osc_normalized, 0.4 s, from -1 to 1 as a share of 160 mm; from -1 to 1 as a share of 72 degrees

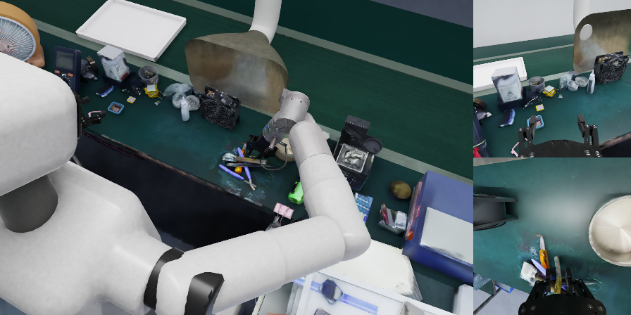R 471 -139 51, 2 34 -94, 8 -94 -34, 24. L 362 329 139, 93 -26 -27, -28 -96 -3, 70. Camera -62 -342 966, 46 23 -86, 43 -90 -1

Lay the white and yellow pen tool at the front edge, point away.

[-0.003, 0.015, -0.036, 0.000, 0.000, 0.000, 0.32, 0.000, 0.000, 0.000, 0.000, 0.000, 0.000, -1.00]
